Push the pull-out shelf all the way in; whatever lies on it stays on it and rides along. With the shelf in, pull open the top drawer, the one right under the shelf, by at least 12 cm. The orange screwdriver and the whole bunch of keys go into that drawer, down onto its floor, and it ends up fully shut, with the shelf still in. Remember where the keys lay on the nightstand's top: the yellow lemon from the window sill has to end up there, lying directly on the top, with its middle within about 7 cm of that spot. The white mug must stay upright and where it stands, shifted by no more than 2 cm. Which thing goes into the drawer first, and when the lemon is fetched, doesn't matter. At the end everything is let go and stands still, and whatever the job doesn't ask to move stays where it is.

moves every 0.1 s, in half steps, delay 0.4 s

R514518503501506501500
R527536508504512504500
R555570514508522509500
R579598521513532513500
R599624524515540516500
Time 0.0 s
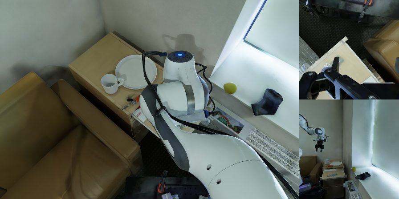C563 R522701322501597476401498485088e547602225

R609640523518544519500
R613648524519546520500
R613650524519546520500
R614650526518546519500
R616650527518546519500
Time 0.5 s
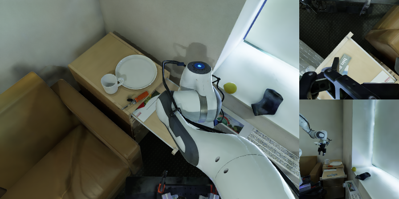C563 R535718326492598484400492503088e549602229

R618652530517546517500
R624654533515546516500
R630658533515546513500
R632660539514544512500
R628666546515540510500
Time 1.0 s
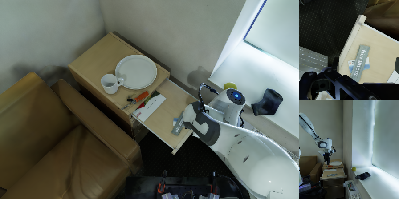C563 R555744330475597502408476531088e552603245

R622672549515538510500
R591676551513530510500
R557676553513522513500
R523656553511512511500
R505638551510506510500
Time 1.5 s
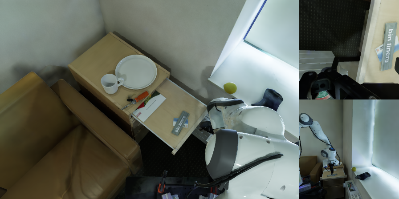C563 R576770334469593521424462553088e558612275

R496602542507502507500
R495574538507502504500
R499542531507502502500
R502518525507502502500
R505504520507500502500
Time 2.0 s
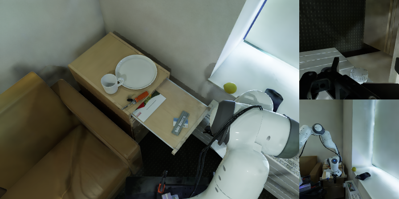C563 R581797339465590528432455559088e567631297

R507498516507500502500
R504498513
R504498510
R503498509
R503500506
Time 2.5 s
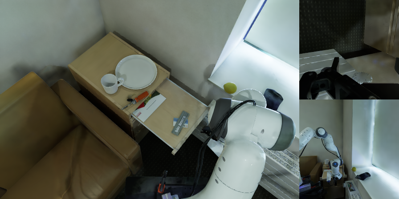C563 R581802341465589528433455558088e569638302

hold
hold
hold
hold
hold
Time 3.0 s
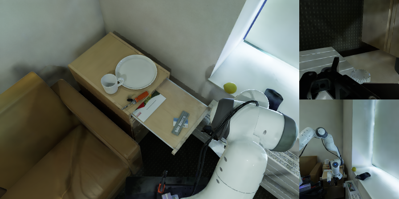C563 R582802343464588531433453557088e570638302

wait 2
R484504512
R470508524
R457510533
R454512536
R450512540499500499500
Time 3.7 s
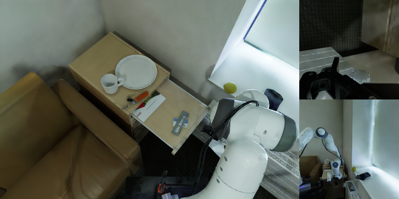C563 R581802343464588531433452557088e569638302

R447512546
R424510565500502503500
R402510583501502504500
R382510600503502506500
R372510607503502506500
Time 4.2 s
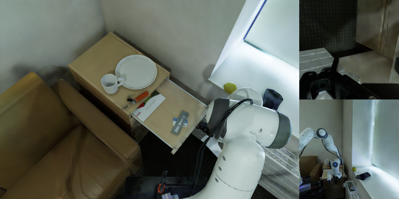C563 R573803349462587533434450556088e566640304

R368508611501502507500
R368508611503502509500
R369508610503502509500
R372508610504502507500
R374508608504502507500
